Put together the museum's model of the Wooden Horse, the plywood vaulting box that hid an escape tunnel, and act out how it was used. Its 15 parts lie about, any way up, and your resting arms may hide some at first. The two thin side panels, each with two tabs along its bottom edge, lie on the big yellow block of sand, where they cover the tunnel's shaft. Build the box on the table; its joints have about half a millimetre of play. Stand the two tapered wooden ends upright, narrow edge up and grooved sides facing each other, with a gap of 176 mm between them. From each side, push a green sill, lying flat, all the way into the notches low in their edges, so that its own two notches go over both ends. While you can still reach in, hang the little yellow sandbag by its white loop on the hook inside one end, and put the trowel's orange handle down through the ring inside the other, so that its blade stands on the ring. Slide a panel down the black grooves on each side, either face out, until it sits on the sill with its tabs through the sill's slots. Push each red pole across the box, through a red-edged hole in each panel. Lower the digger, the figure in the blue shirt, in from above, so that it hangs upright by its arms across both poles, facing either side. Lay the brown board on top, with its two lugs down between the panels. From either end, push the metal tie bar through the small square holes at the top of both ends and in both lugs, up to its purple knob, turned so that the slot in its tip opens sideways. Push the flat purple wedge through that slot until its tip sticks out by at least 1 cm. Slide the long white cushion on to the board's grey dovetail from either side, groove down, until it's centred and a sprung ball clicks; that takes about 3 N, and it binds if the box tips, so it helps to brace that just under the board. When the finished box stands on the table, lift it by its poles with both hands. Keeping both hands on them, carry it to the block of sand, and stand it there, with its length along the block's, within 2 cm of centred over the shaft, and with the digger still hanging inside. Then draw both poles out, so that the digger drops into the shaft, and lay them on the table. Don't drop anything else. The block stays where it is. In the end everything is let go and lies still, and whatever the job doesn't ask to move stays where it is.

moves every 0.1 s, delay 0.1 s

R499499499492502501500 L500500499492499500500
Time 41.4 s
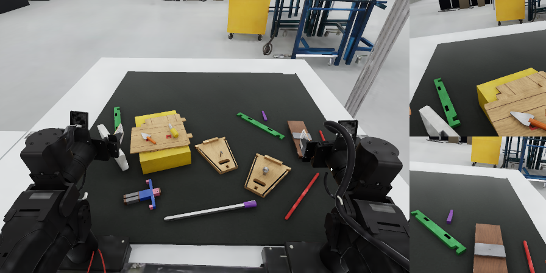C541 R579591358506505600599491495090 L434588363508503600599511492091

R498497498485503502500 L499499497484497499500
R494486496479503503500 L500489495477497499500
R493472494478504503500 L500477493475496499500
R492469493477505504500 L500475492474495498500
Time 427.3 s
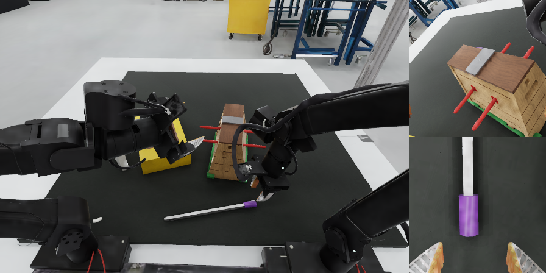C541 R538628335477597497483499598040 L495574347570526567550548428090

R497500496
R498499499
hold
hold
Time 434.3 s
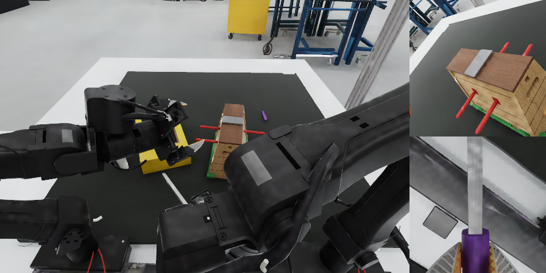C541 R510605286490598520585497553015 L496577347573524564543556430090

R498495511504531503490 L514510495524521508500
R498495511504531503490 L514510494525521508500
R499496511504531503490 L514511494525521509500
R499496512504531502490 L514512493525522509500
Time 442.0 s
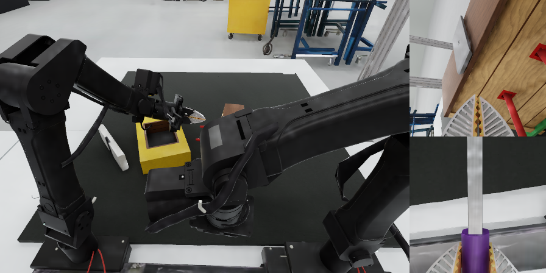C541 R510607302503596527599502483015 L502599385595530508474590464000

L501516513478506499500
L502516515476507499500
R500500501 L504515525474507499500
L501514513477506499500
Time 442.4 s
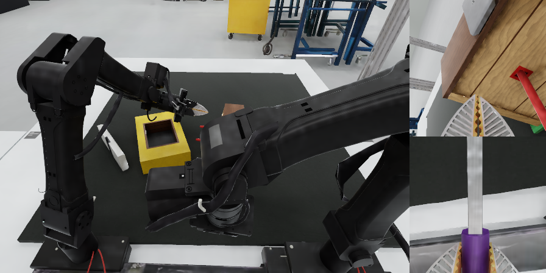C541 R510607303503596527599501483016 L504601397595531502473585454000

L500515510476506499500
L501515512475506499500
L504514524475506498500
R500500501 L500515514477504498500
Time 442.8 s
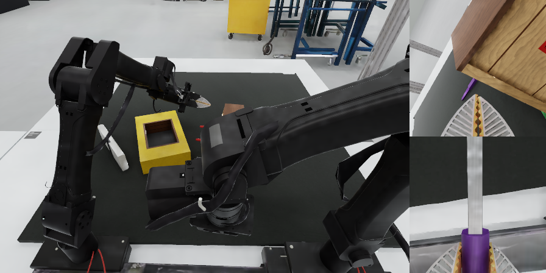C541 R510607303503596527599501483016 L507602409595531496472580447000

L505516509478504498500
L511516508479504498500
R500501501 L516514514481504497500
L519517504482504498500
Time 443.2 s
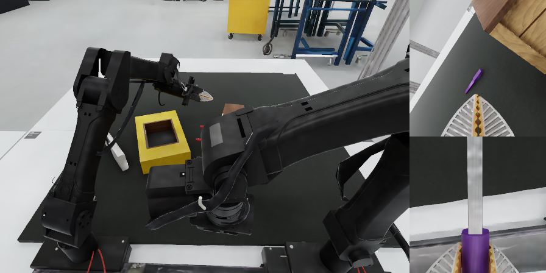C541 R510607303503596527599502483016 L509602420595530493472577443000

L520519492482504498500
L522518485483504498500
R500500501 L521516486486503498500
L515515490488503498500
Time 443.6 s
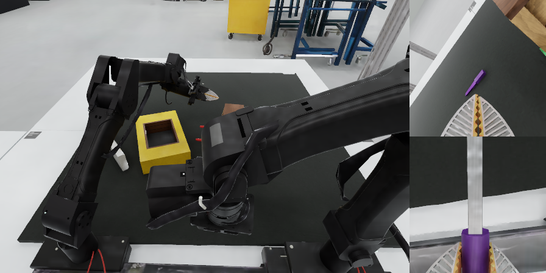C541 R510607303503596527599502483016 L515604422595529491472574439000

L510518490488502499500
L507521489488502500500
R500500501 L508521488488502500500
L508522487488503500500
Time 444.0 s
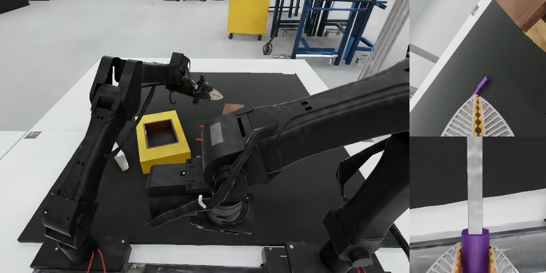C541 R510607304503596527599502483016 L518603422596527490473575439000

L506524487488503501500
L503524487488502501500
R500500501 L501524489488502501500
L500523489488502501500
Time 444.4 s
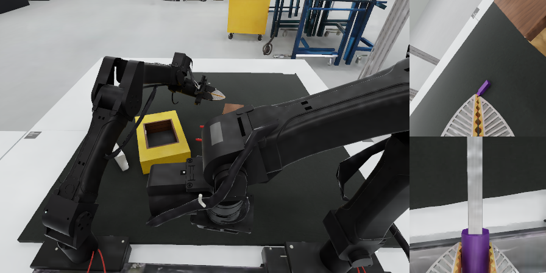C541 R510607304503596527599502483016 L520603421596527490473575440000

R500500502 L500523489488502501500
L500523489488502501500
R500500502 L500521489488502501500
L500516489490502500500
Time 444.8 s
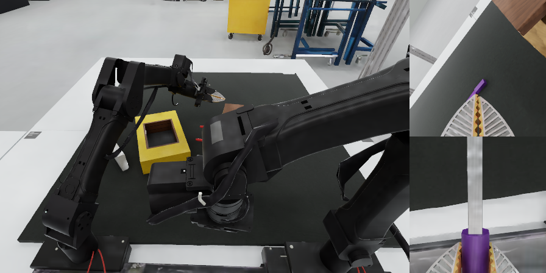C541 R510607304503596527599501483016 L520606421596527489472573437000

L500507491493502500500
R500500501 L500500495497501499500
L500497498
R500500502 L500497500
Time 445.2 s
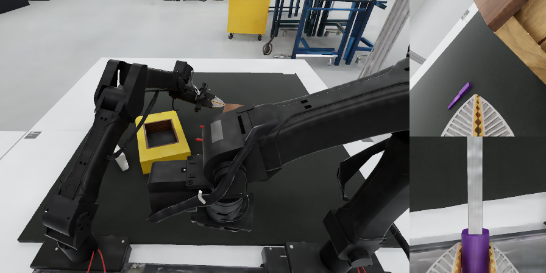C541 R510607305503596527599501483016 L520610419595526486471568432000

L500496500
L500495501
L500495501
L500495502
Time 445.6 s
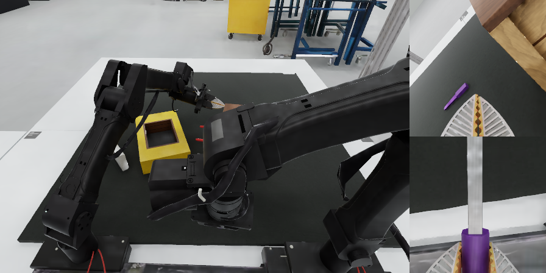C541 R511607305503596527599501483016 L520610418595526485471566431000

L500494502
L500494502
L500494502
L500495502
L500495501
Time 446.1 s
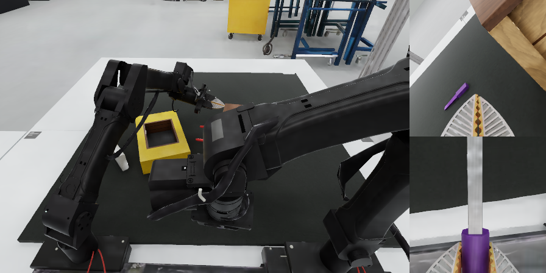C541 R511607305503596527599501483016 L520610418595526485471567431000

L500496501
L500496501
L500496501
L500496500
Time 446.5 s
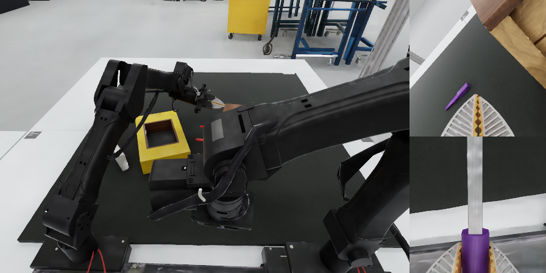C541 R511607305503596527599501483016 L520610418596526485471567432000

L500496500
L500496500
L500496500
L500497500
L500497500
L500497500
L500497500
L500497501
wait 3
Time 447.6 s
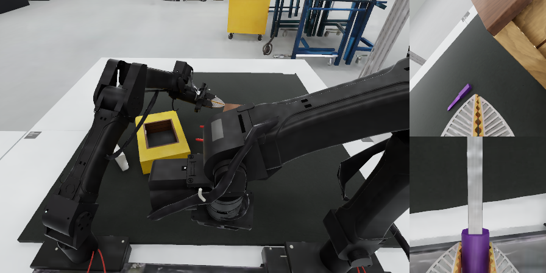C541 R511607305503596527599501483016 L520609418596526486472568432000

R500500501500500501509 L501500498500500500509
R500500502 L502500495
R500500504 L502500491
R500501504 L503499489
R500501503 L503499491
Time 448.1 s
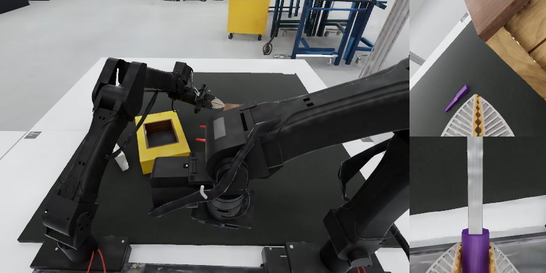C541 R510607306502596527599502483016 L520609417596526485471567432000

R501501503 L503499493
R501500503 L502500494
R501500503 L501502493
R501500504 L502502494
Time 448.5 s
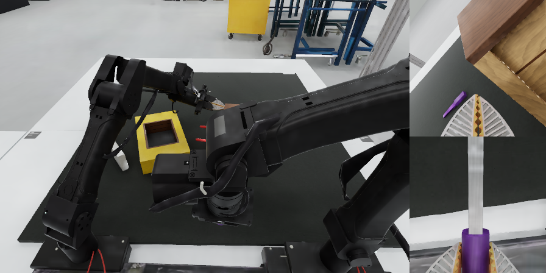C541 R511607307502596527599502483016 L520609413596525485471568432000

R502500504 L502502495500500501500
R501500504 L502502497
R501500502 L501502499
L501503499
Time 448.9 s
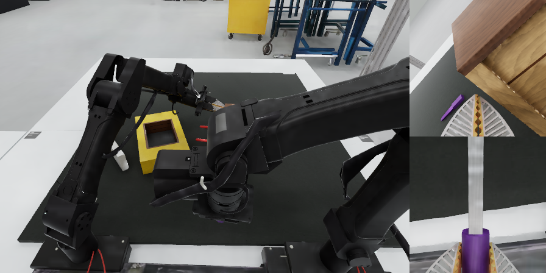C541 R511607309502596527599503483016 L520609412596525484471568432000

L501503499
L501503499
L501503499
L500502500
hold
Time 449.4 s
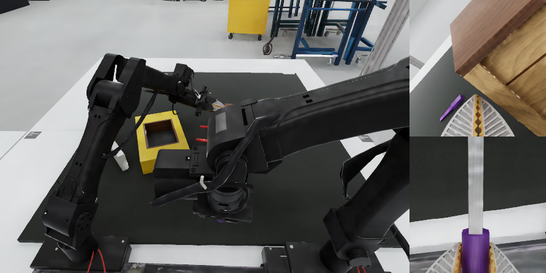C541 R511607309502596527599503483016 L521609412595525484471567432000

hold
hold
R501500503
R501500506
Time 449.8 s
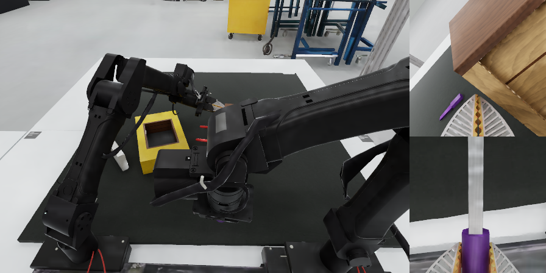C541 R511607309502596527599502483016 L521609412595526485471567432000

R501500507
R501500508
R501500508
R501500509
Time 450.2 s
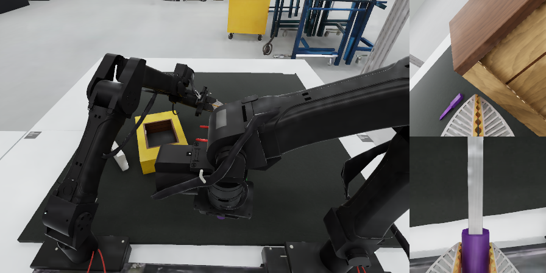C541 R511607311502596527599502483016 L521609412595526485471567432000

R501500507
R501500507
R501500507
R501499509
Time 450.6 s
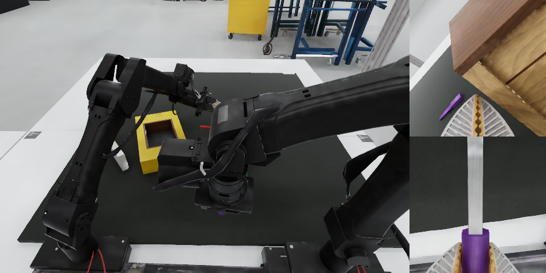C541 R512607313503596526599502483016 L521609412595526485471567432000

R500500507
R500500507
R501500507
R501499508
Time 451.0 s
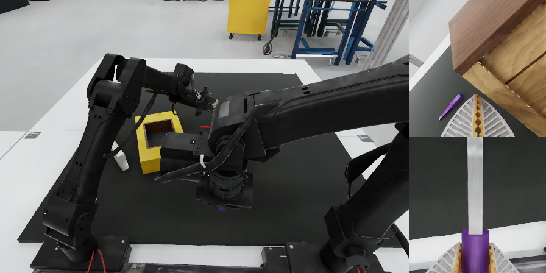C541 R512607316503596526599502483016 L521609412595526485471567432000

R500499506
R500499506500499501500
R500500507
R500499509
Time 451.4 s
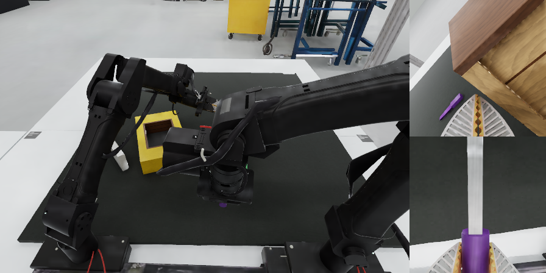C541 R513607318503596527599502484016 L521609412595526485471568432000

R499499507
R499499507
R499499507
R499499508
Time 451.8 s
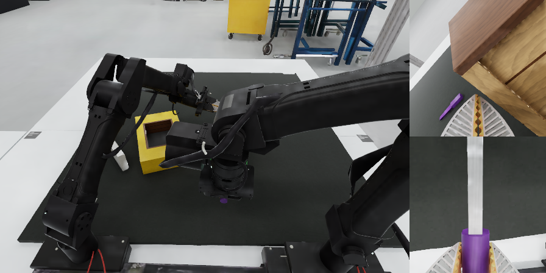C541 R513607320503596527599502484016 L521609412595526485471568432000

R499499506
R499499506
R499499507
R499500508
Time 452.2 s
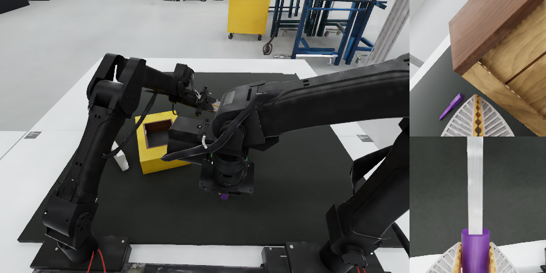C541 R514607323503596527599502484016 L521609412595526485471568432000

R498500506
R498500506
R499499507
R499499508
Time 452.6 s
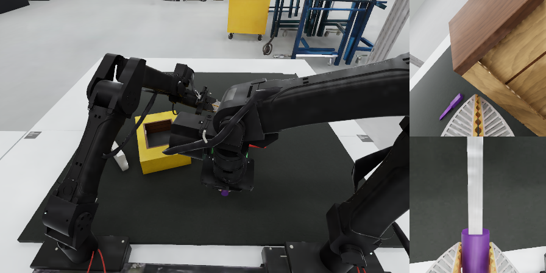C541 R514607325503596527599502484016 L521609412595526485471568432000

R498499506
R498499506
R498499507
R498499508
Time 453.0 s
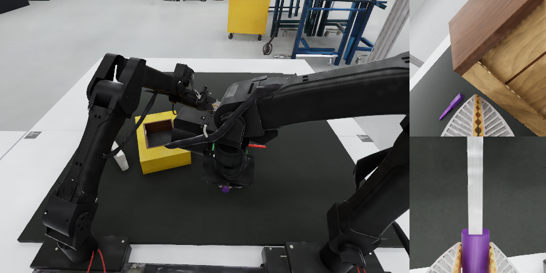C541 R515607328503596527599502484016 L521609412595526485471568432000

R498499506
R498499506
R498500506
R498499508
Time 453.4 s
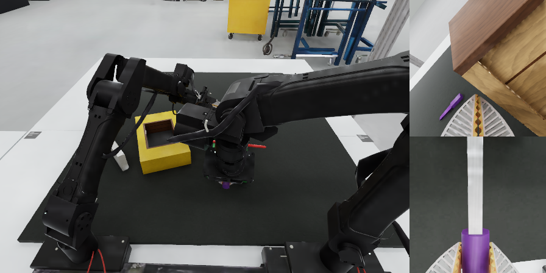C541 R515607330503596527599502485016 L521609412595526485471568432000

R497499505
R497499505
R498500504
R497500504
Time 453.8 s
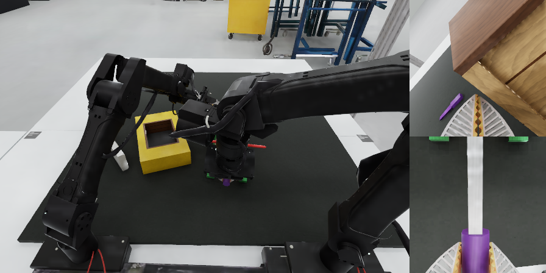C541 R515607332502596527599502485016 L521609412595526485471568432000

R497500502
R497500500
R497500500
R497500500
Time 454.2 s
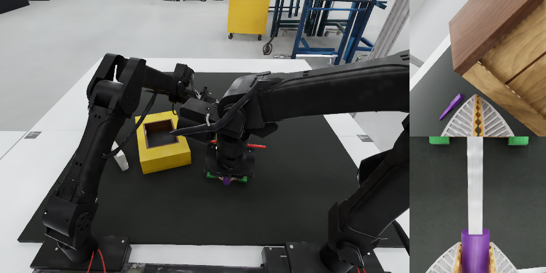C541 R516607333502596527599502485016 L521609412595526485471568432000

R496499500
R497500500
R497499500
R497500500
R497499500
R497499500
R497499500
R497500500
R498500500
hold
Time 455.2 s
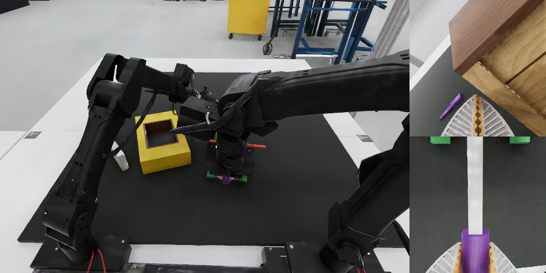C541 R515607333501596526599503484016 L521609412595526485471568432000

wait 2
R499500502
R500500505
R500500506
R501500509
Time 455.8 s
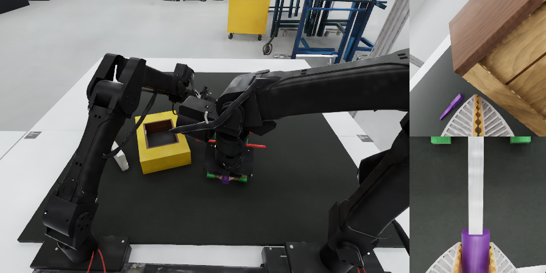C541 R515607333501597526599503483016 L521609412595526485471568432000

R502500510
R502500511
R501500509
R501500509
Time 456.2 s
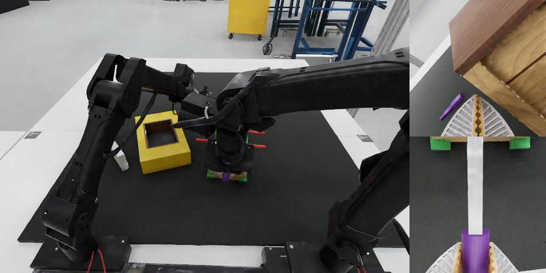C541 R515607335502597525598503482016 L521609412595526485471568432000

R501500510
R502500512
R501500510
R501500510
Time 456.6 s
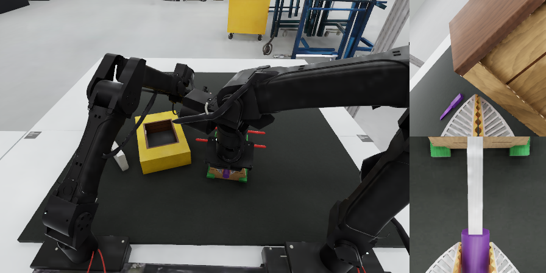C541 R516607338502597525598503483016 L521609412595526485471568432000

R502500510501498499500
R502500512
R502500510
R502500508
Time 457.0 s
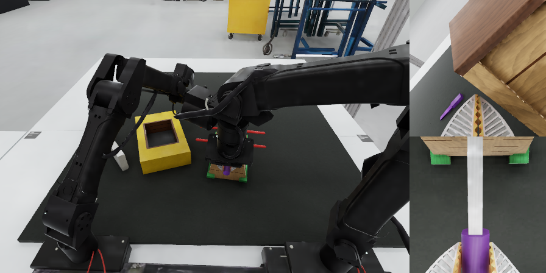C541 R516607340502597525598502483016 L521609412595526485471568432000

R502500507
R501500506
R501500505
R501500504
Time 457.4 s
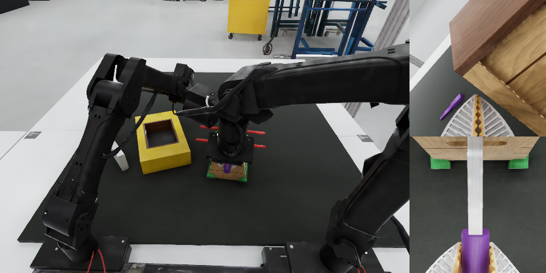C541 R517607341502597525599502483016 L521609412595526485471568432000

R501500504
R501500504
R500500503
R501500502
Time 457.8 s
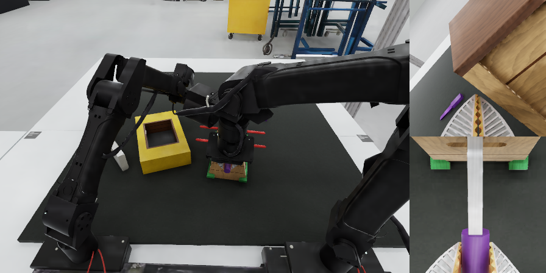C541 R517607341502597525599502484016 L521609412595526485471568432000

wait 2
R501500504 L499501500
R501500506 L498501500
R502500508
R501500510500500500500
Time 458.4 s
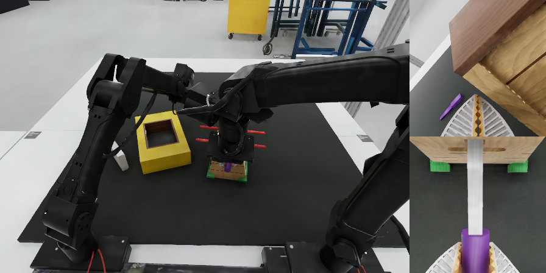C541 R517607342502597525599502485016 L521609412595526485471568432000

R501500510
R501500510
R501500506
R501500506
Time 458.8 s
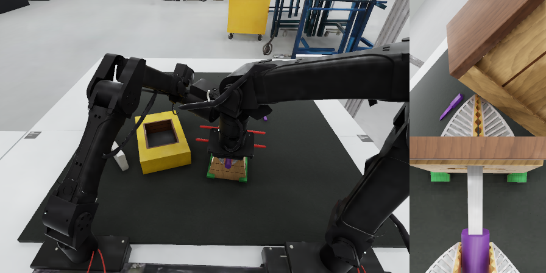C541 R517607345502597525599502484016 L521609412595526485471568432000

R501501507499500500500
R501501508
R500501506
R500501503
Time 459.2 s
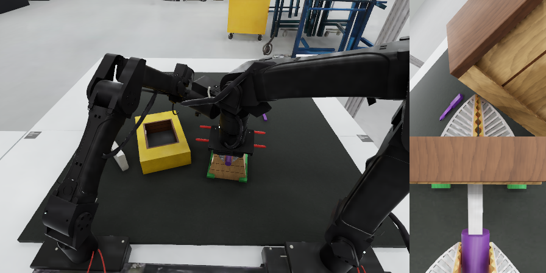C541 R518607348502597525599502484016 L521609412595526485471568433000

hold
hold
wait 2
R500501502 L500500499
R500500505 L501500498
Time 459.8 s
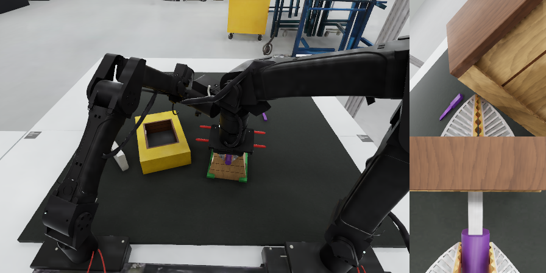C541 R518607348502597525599502484016 L521609412595526485471568433000

R501500507 L501500497
R501501509 L501500496
R501501508 L500501496
R501501508 L500502497
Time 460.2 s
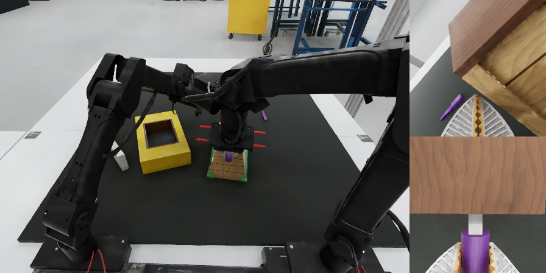C541 R518607351502597525599502484016 L521609412595526485471568433000

R500501506 L500503497
R500501506 L500504497
R501501507 L500504497
R501501505 L500503499
